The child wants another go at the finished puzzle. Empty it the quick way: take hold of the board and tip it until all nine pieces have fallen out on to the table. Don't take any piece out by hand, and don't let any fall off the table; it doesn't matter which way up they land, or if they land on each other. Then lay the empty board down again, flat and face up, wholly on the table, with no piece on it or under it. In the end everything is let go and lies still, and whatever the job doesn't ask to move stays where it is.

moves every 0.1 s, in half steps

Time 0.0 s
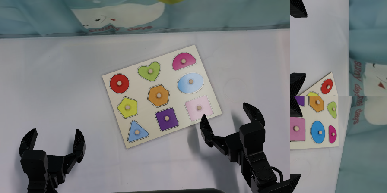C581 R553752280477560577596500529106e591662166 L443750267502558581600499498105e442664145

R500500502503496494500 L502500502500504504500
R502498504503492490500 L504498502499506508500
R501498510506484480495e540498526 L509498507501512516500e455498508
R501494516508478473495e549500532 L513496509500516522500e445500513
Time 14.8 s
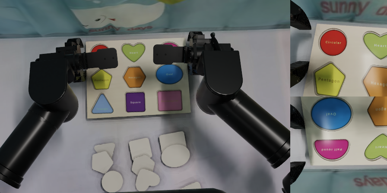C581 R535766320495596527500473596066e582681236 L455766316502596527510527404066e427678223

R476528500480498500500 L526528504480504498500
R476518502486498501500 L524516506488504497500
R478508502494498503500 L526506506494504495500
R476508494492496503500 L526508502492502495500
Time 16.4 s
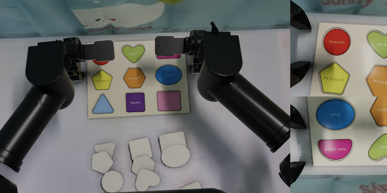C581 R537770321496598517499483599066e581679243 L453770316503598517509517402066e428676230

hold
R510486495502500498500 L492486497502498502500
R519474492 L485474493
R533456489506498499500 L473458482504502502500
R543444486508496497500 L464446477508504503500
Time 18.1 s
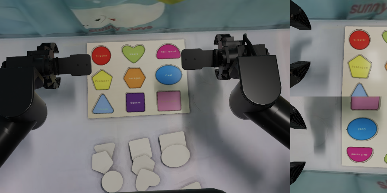C581 R553754315498597526495474596066e601674233 L439754309499597525505525403066e411672216

hold
hold
hold
hold
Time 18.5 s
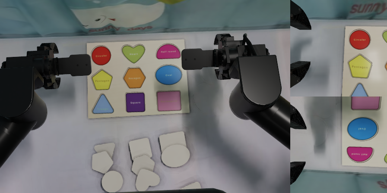C581 R553754315498597526495474596066e601674233 L439754309499597525505525403066e411672216

hold
hold
hold
hold
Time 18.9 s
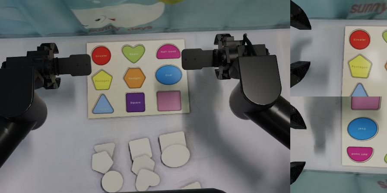C581 R553754315498597526495474596066e601674233 L439754309500597525505525403066e411672216

hold
hold
hold
hold
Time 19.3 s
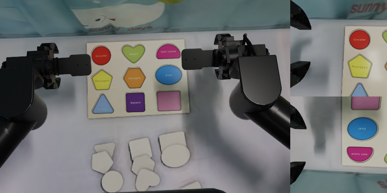C581 R553754315498597526495474596066e601674233 L439754309499597525505525403066e411672216

done
